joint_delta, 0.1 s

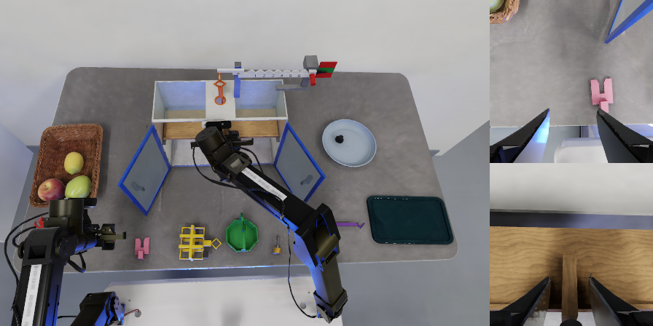R joints 41 118 100 -21 34 23, 485 -2 187, 83 1 -56, 2 -100 2, 34. L joints 2 54 59 -75 0 2, 185 307 183, 29 0 -96, 0 -100 0, 41. Camera 7 -18 1002, 42 -6 -91, -3 -100 5

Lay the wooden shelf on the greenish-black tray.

R501501502498498499495 L500500500500500500501
